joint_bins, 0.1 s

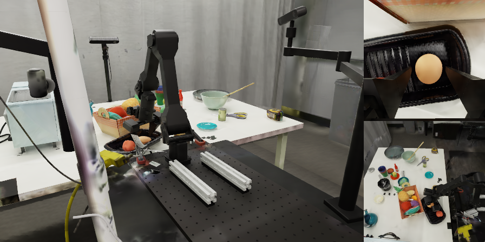R joints -6 108 52 -21 -6 -24, 342 -20 32, 23 8 -97, 31 -95 0, 73. Camera -684 375 477, 82 -47 -33, -50 -87 -1

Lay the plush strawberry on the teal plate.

130 120 130 118 128 130 218
